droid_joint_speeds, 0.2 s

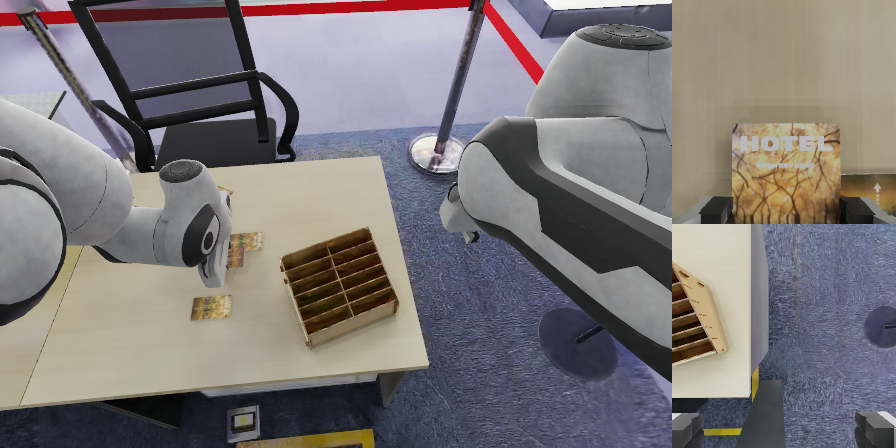R joints -3 -39 -5 -154 -4 115 40, 332 -301 311, 0 -2 -100, 0 -100 2, 78. L joints -2 21 -4 -136 6 158 -55, 501 192 42, 1 1 -100, 100 -1 1, 53. Camera 57 -37 739, 59 -4 -81, -9 -100 -1

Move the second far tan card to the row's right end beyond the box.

[0.00, 0.00, 0.00, 0.00, 0.00, 0.00, 0.00, 0.00, -0.13, 0.14, -0.01, 0.28, -0.01, -0.19, -0.12, 0.38]
